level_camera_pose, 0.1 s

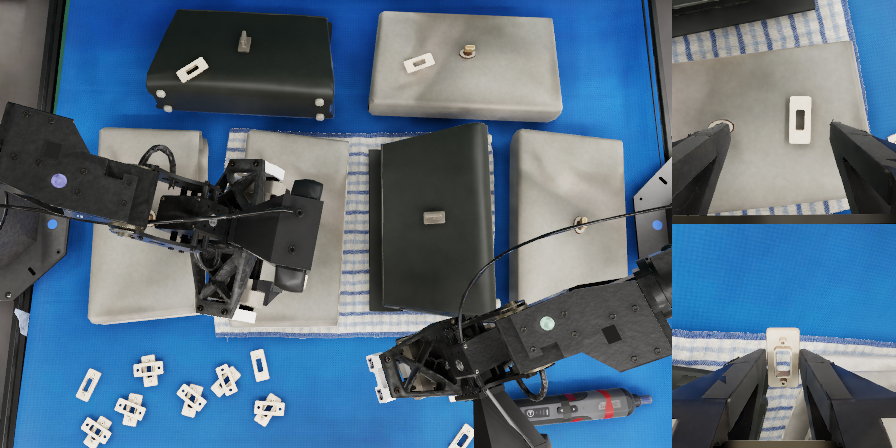R 79 672 -15, -32 94 -13, -91 -35 -25, 17. L -59 622 98, 48 88 -7, -17 1 -98, 53. Camera 778, -1 98 21, 100 1 0
R520668246468594487409465475017 L485655275548588493483501402053

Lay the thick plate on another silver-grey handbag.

R516658254442579482422439485001 L484650278570571491486501401053
